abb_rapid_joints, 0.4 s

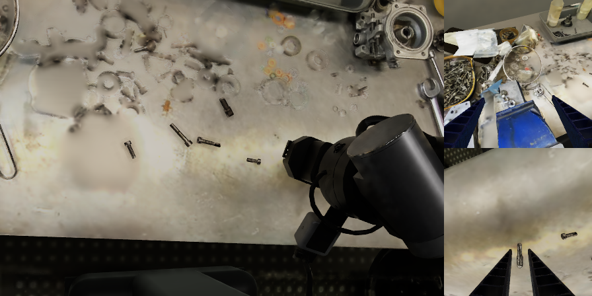R joints -100 -46 105 -141 119 -73 56, 222 -109 14, 12 -4 -99, 34 94 0, 26. L joints 65 49 69 -130 125 52 137, 242 422 228, 76 -30 -58, -38 -93 -2, 103. Camera 156 199 716, 11 -26 -96, -3 -97 26
T_ROB_R: MoveAbsJ [-100.5,-45.6,104.5,-141.5,118.9,-72.9,55.8], vmax, fine, tool0;
T_ROB_R: g_MoveTo 26.1;
T_ROB_L: MoveAbsJ [65.5,49.1,69.1,-129.7,125.0,52.2,137.4], vmax, fine, tool0;
T_ROB_L: g_MoveTo 103.4;

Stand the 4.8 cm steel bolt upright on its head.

T_ROB_R: MoveAbsJ [-100.2,-45.4,104.8,-141.3,119.2,-72.8,55.8], vmax, fine, tool0;
T_ROB_R: g_MoveTo 25.5;
